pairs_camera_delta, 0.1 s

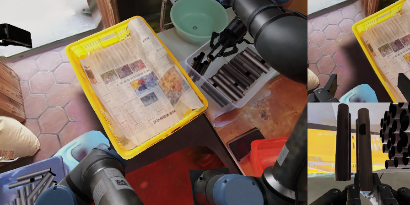R 251 -197 759, -64 74 20, 70 67 -26, 21. L -333 -135 406, -8 -11 99, 100 -3 8, 88. Camera 760, 3 -38 -92

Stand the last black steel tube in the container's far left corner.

R: position x=-5 y=+5 z=+8 rotation rx=-0.4 ry=-0.5 rz=+0.1 grip=-21
